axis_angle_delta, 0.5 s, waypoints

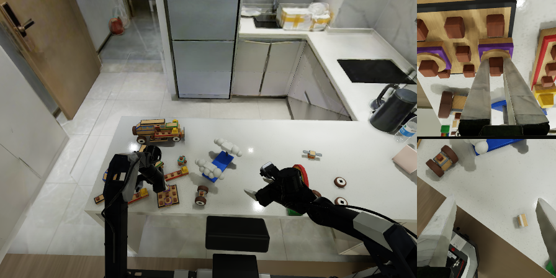R 314 -117 230, 62 45 -64, 59 -81 0, 78. L 390 261 50, 8 -27 -96, 96 27 0, 12. Camera -76 50 957, 64 2 -77, 4 -100 1

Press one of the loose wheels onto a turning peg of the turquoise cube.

right position: 0.0 0.0 0.0; rotation: -0.81 0.56 0.20 0.1; gripper: 7.9
left position: 0.0 0.0 0.0; rotation: 0.00 -1.00 0.00 0.1; gripper: 5.6
